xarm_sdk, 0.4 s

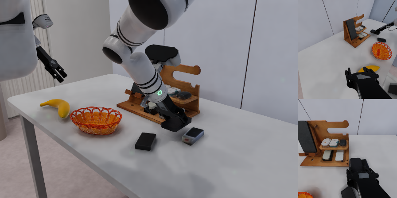R 388 -226 55, 63 3 -77, 5 -100 1, 54. L 293 252 119, 44 -37 -82, -65 -76 0, 61. Camera -152 -612 371, 69 63 -35, 67 -74 0
right.set_servo_cartesian([387.7, -225.6, 54.8, 179.6, -39.2, 2.9])
right.set_gripper_position(738)
left.set_servo_cartesian([292.5, 252.3, 118.7, -179.8, -35.0, -40.8])
left.set_gripper_position(834)

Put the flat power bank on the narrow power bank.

right.set_servo_cartesian([402.0, -167.4, 61.3, 180.0, -40.3, 1.0])
right.set_gripper_position(528)
left.set_servo_cartesian([292.3, 252.2, 118.5, -179.7, -34.9, -40.9])
left.set_gripper_position(850)
